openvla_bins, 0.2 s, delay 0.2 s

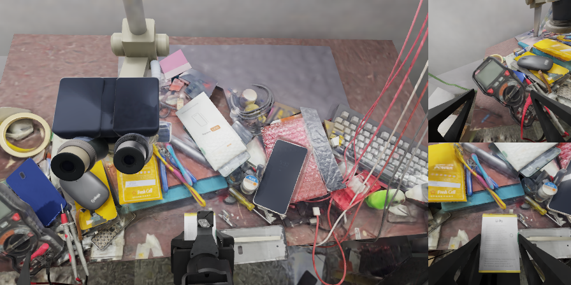R -27 190 529, -11 -23 97, 99 0 12, 65. L -369 191 434, -13 -74 66, 90 19 38, 99. Camera 634, 11 -39 -91

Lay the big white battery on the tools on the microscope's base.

128 127 128 128 128 128 152 128 128 128 128 128 128 253
